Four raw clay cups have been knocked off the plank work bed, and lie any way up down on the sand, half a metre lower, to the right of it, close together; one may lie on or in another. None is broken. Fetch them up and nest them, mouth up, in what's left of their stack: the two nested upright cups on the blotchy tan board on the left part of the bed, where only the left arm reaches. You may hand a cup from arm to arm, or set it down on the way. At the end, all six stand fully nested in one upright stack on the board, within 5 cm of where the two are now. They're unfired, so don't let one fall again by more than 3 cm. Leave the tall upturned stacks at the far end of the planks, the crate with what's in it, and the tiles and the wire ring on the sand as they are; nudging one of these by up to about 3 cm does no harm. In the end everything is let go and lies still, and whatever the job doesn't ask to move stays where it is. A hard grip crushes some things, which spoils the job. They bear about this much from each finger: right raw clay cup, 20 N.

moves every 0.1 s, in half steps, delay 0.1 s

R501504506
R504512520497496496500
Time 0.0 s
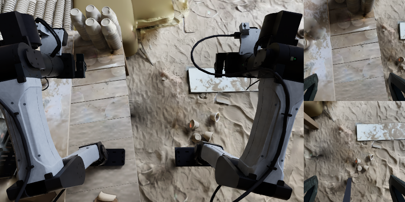C573 R561629317501588548600498500098 L434629315498589545600500504098

R508530541495492493500
R513550569492486489500
R514572595489480484500
R515592613488474480500
R514612626487468476500
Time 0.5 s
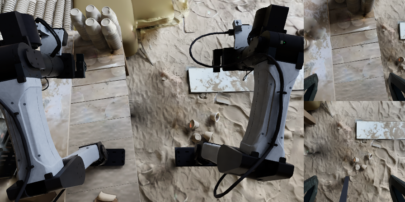C573 R563638326501591541600496506098 L434629315498589545600500504098

R513634632487464472500
R509658633486458468500
R504682628485454466500
R498704616483450466500
R493722601483448465500
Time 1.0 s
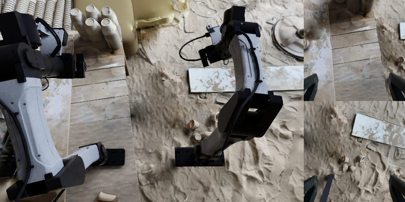C573 R564671348507596525594485531098 L434629315498589545600500504098

R489736580483444465500
R483748552481442465500
R482752526479440465500
R484750499479440465500
R484744470478438468500
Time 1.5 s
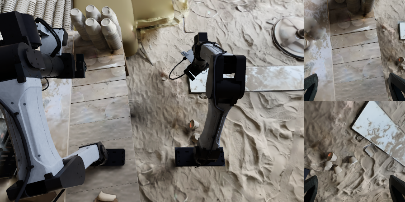C573 R560722356518598510574480564098 L434629315498589545600500504098

R487730443476438468500
R491714422476440470500
R498694405476442472500
R504674389477444474500
R511650384477448474500
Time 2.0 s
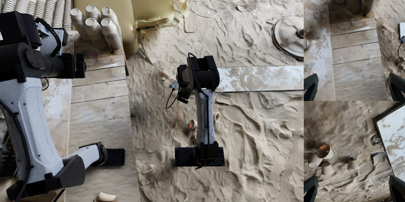C573 R557768339532595500543486589098 L434629315498589545600500504098

R515626385479450475500
R518604393480456479500
R520582403482460481500
R519562417485466485500
R516542432487472486500
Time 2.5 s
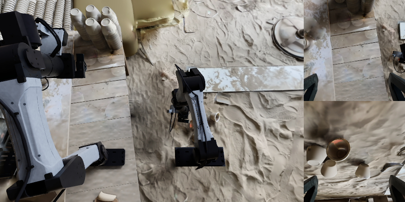C573 R560792316543590497516496599098 L434629315498589545600500504098

R512524455490480490500
R509512472492486491500
R508504478493492493500
R508504476491494494500
R507504472489494494500
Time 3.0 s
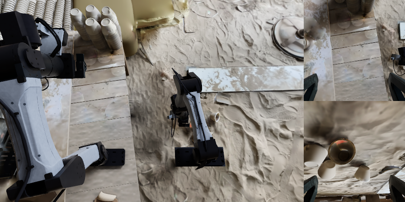C573 R561796313546589500508495600098 L434629315498589545600500504098

R507504472489494494500
R507504470489494494500
R507502472489496496500
R506500478491498498500
R503498485493500497500
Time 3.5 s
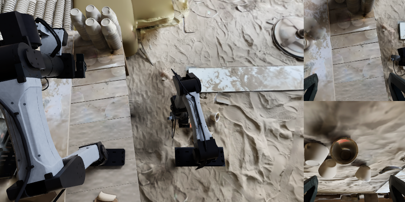C573 R561796311548588499506498600098 L434629315498589545600500504098

R502498489
R503500493
hold
hold
hold
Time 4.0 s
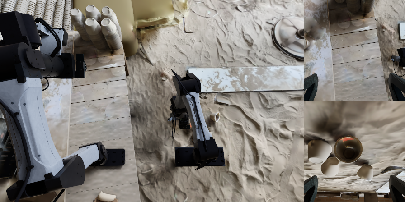C573 R562796309549587497505501600098 L434629315498589545600500504098

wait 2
R506514497502502500495 L485510507500494500495
R512530490502504498495 L470520512498486500495
R519542482502504498495 L447536522498478498495
R521544482502506498500 L433542531498472500495
R524542489504506497500 L426548538500468500495
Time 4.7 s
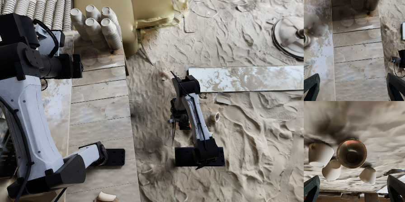C573 R563801306550587495506502600093 L429632316496590543600500510092

R524542499506504497500 L425544543502468500500
R525542505506502499500 L425542543504468499500
R525542505 L423540543504468501500
R528542507 L422542541504470501500
R528542509 L422544541504470501500
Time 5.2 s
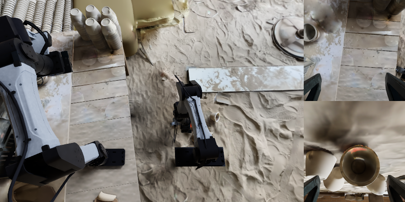C573 R568810303550586494510502600092 L416642322490592538596499528089

R519526513 L443530531504478501500
R519524513 L448526528504480501500
R517522513 L452522525504482501500
R517524513 L452526523502482502500
R514516508 L461522520502486500500
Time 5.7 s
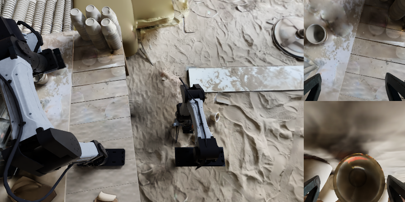C573 R571817303550586494509501600092 L406648326485592537592499540089

R511510506502498500495 L467520518502486502500
R508506511504498499495 L470516514502488502500
R507504513504500499495 L470516514502488502500
R507502513504500499495 L472518511500490500500
R506502511504500499495 L474518511500490500500
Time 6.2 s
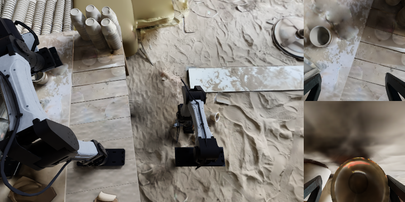C573 R573819303550586494509501600086 L402651329483592536590499545089

R505502507502500500495 L474516511500490500500
R505504505502500500495 L474512511502490500500
R505502505 L476510511502490502500
R505502505502498500495 L479504510502492502500
R503500506502498500495 L485502509502494502500
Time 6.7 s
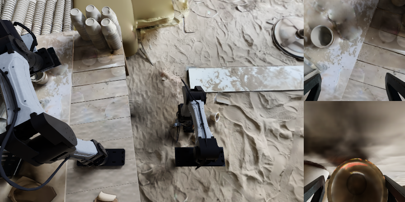C573 R573819303550586495509501600078 L399654330482592534588499547089

R503500504502500500495 L487500507502494502500
R503500504502500500495 L487500507502494502500
R502500502502500500495 L489498506504494501500
R502500502502500500495 L489498506
R500500500500500500495 L491500506
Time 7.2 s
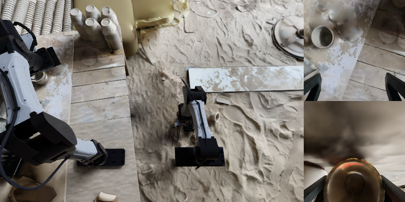C573 R573819304551586496509500600069 L399654330482592535587499549089

R500500498500500500495 L493500503
R500500498498500500495 L496502503
R500500498498500500495
R500500498500500500495
R500500498500500500508
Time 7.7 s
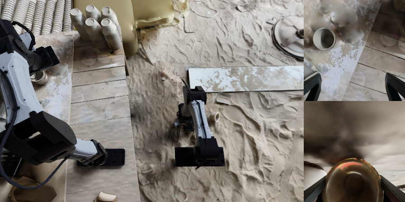C573 R574819304551586496509499600067 L397654331481591536586499550089

hold
hold
hold
R498482523504500499500
R499462547508500500500
R499444549510500500500
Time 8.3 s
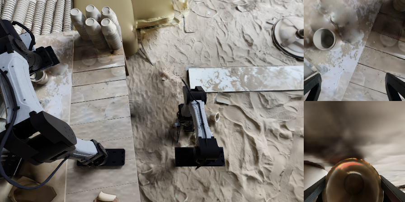C573 R574819303551586495509501600067 L397654331481591536586499550089

R501432559512500500500
R498422564516500499500
R498420553514500499500
R479396539519500503500
R462378534525500505500
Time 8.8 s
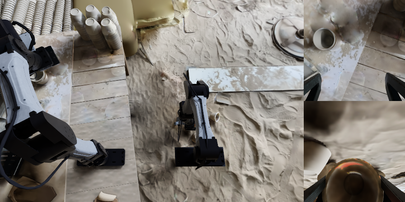C573 R574807304551586495509500600067 L397654331481591536586499550089

R434366537536500509500
R416372552547502513500
R401380559557506522500
R395384557558512528500
R390386555557516534500
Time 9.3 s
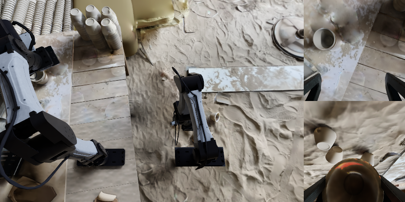C573 R562781302548587509504487599067 L397654331481591536586499550089

R386386556554518539500
R383384559551520543500
R382384555547522546500
R383384551544522549500
R385384540536524550500
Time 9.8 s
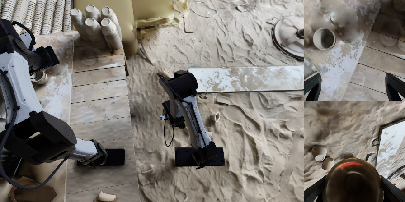C573 R543758308532589533513462591067 L397654331481591536586499550089

R388384531530526551500
R389384527526526552500
R390384523520528553500
R390384521516528554500
R391384516510528555500
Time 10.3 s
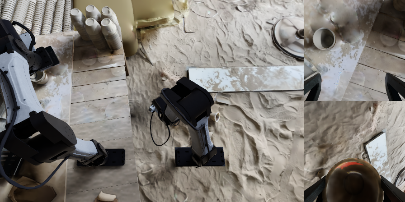C573 R524735313513588547534452581067 L397654331481591535586499550089

R389382517509528557500
R388378519507530558500
R387376517505530560500
R385372518503530560500
R385370518501530561500
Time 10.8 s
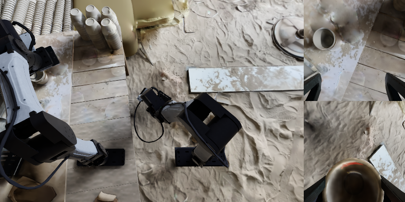C573 R505714317494585552559461571067 L397654331481591535586499550089

R383366518499530561500
R381362518498528564500
R375364516495526562500
R370364514495526562500
R400396509497518547500
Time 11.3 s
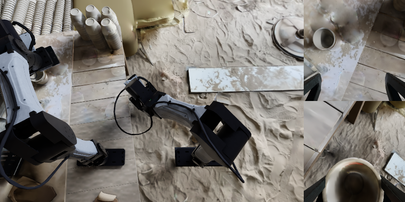C573 R485694320479582554578481560067 L397654331481591535586499550089

R412420507497514539500
R419440503496512531500
R403450504497508527500
R387448505501506526500
R389466507502506524500
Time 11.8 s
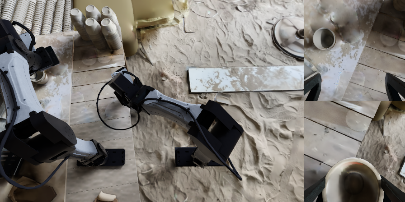C573 R470685320471580553584494554067 L397654331481591535586499550089

R402484508504506520500
R430484509505508517500
R449492512507508517500
R458488516510506519500
R457488518512506520500
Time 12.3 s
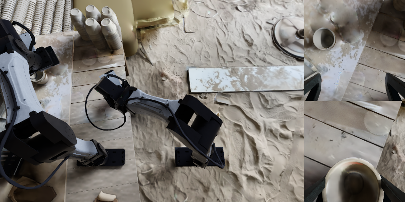C573 R460691319472582551584496554067 L397654331481591535586499550089

R458486516512504520500
R462486513510504521500
R465486511510502519500
R468486512510502519500
R467486510510502519500
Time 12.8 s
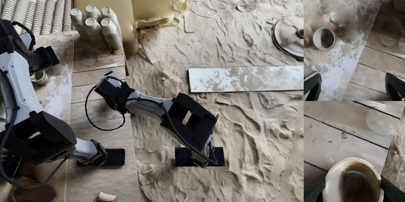C573 R458695320471580552585496553067 L397654331481592535586499550089

R471488508507502517500
R473494507507502515500
R476500504505502513500
R478500502504502511500
R482500499502502510500
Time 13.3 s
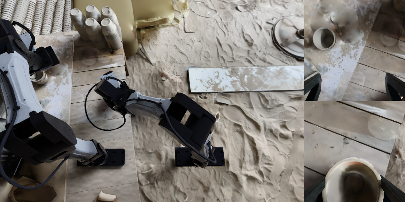C573 R456695321468578555585498552067 L397654331481592535586499550089

R483500497501502508500
R485500497500500508500
R485500497499500506500
R485500497499500506500
R487500496499500506500
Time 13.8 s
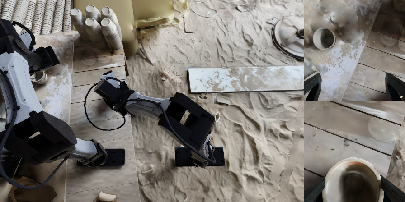C573 R455695322468577556585498552067 L397654331481592535586499550089

R489500496
R491500496
R495500495
R497500496
R497500496
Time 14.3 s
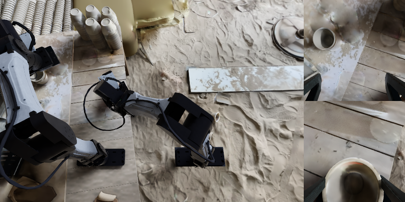C573 R454695322467576556586500551067 L397654331481592535586499550089

hold
R500498498500500500528
R500498498500500500528
R500496500500500500515
R499490506
R500488508
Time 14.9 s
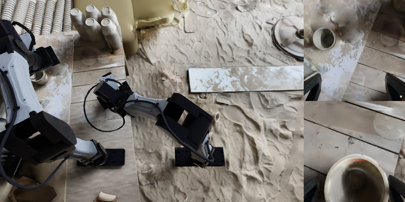C573 R454696320466577554585500552094 L397654331481592535586499550089

R500488508
R504470499 L514504497498502500500
R510454490 L528510495
R523432479 L545516489498504498500
R531408470505502505500 L557512491
R554428472505504503500 L560504493504502501500
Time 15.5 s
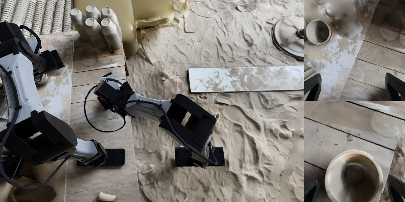C573 R456693318467578553585500552094 L402659329484594531587499549089

R575460478502508502500 L558502497507502503500
R592502489501512496500 L555504498507502503500
R595522498501514496500 L555508498506502501500
R590524512502514500495 L555508498506502501500
R579516518505514503495 L555508500507502503500
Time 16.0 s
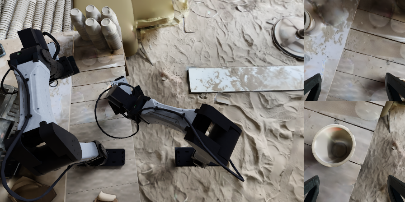C573 R471691313471580553587499549093 L415663326486594530590499544089

R567510522507514507500 L557508499507502503500
R561512521508512509500 L555508498507502503500
R561516519508510509500 L555508498506502501500
R561518519508510509500 L555508498506504501500
R559518519509508506500 L555508498507504503500
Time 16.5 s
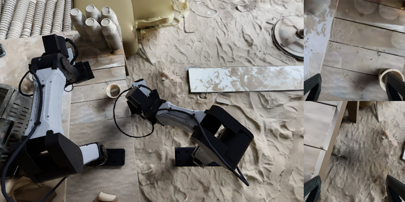C573 R489700314479582554592498539090 L427668324489595529592499540089

R555516520509506504500 L557510497507506503500
R555518520511504502500 L555510498507506503500
R555520520510504500500 L555512498506506501500
R557524520510502498500 L555512500506506501500
R557526520507500495500 L557512499506506501500
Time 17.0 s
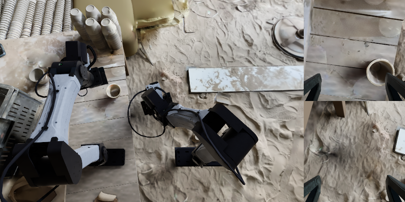C573 R503709315485582555595496532090 L439673321491595529595499532089

R557532520506496491500 L553510500507506503500
R558538516504494487500 L549508499507506503500
R559544513501492486500 L541506500507504503500
R559542513501492484500 L535504502506504501500
R558544514501488482500 L527500503508502500500
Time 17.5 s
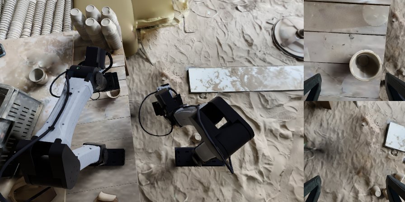C573 R518718316493584553595489530090 L450677319493596528597500524089

R558544514501486482500 L521498504508500500500
R559546513498484480500 L517498505506500501500
R559546513496482480500 L511494506506498501500
R559546513496480480500 L505492507506498501500
R558546514494480479500 L501494506506498501500
